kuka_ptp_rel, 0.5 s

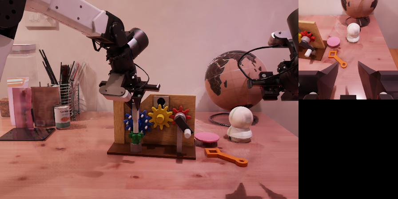R joints 10 33 35 -35 9 5, 245 -284 214, 82 1 -57, 1 -100 0, 37. L joints -37 111 92 -41 -9 167, 410 36 150, 46 -17 -87, -35 -94 -1, 16. Camera -338 -16 350, 97 1 -23, 2 -100 0

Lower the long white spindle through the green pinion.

R: GRIP(38.2)
L: PTP_REL {A1 0.11, A2 -0.20, A3 -0.45, A4 0.60, A5 0.10, A6 0.09}
L: GRIP(28.9)
